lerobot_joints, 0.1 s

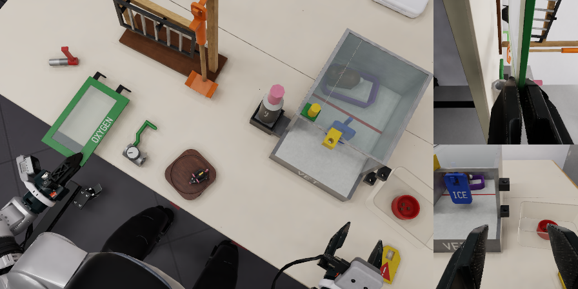R joints 22 -57 -19 -48 66 20 -27, 280 -242 152, 98 -1 -20, -1 -100 0, 55. L joints 25 16 55 14 -76 71 -53, 141 295 33, 98 -18 -1, 1 0 100, 4. Camera 145 -36 849, 20 12 -97, 52 -85 0
{"right_j1.pos": 22.1, "right_j2.pos": -57.1, "right_j3.pos": -19.0, "right_j4.pos": -47.8, "right_j5.pos": 66.5, "right_j6.pos": 20.4, "right_j7.pos": -26.5, "right_grip.pos": 67, "left_j1.pos": 25.3, "left_j2.pos": 16.4, "left_j3.pos": 55.4, "left_j4.pos": 14.0, "left_j5.pos": -76.2, "left_j6.pos": 71.2, "left_j7.pos": -52.9, "left_grip.pos": 5}

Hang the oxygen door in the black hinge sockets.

{"right_j1.pos": 22.1, "right_j2.pos": -57.1, "right_j3.pos": -19.0, "right_j4.pos": -47.8, "right_j5.pos": 66.5, "right_j6.pos": 20.4, "right_j7.pos": -26.5, "right_grip.pos": 68, "left_j1.pos": 25.4, "left_j2.pos": 16.6, "left_j3.pos": 53.4, "left_j4.pos": 12.7, "left_j5.pos": -73.4, "left_j6.pos": 68.1, "left_j7.pos": -57.5, "left_grip.pos": 0}
